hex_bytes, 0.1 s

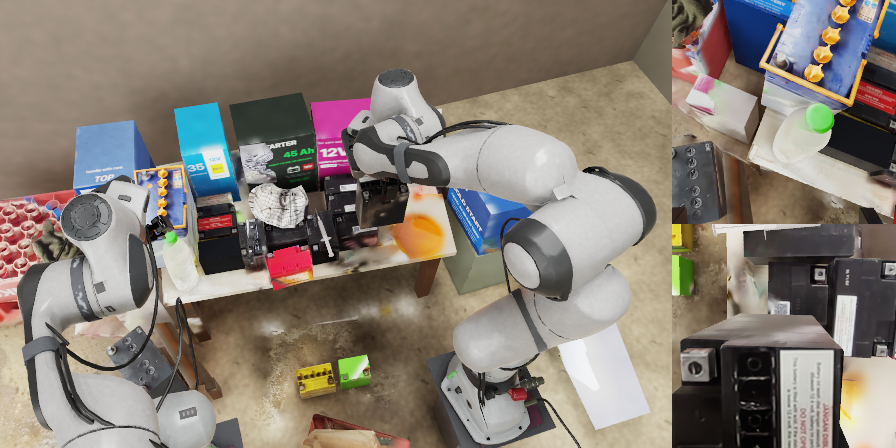R 106 1074 768, -1 100 -2, -21 2 98, 68. L -394 949 540, -13 91 39, 84 -10 53, 88. Camera 1669, 0 85 53, 100 0 0

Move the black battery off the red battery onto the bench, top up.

74D81C800800800800B097CC8A08278127D777F000
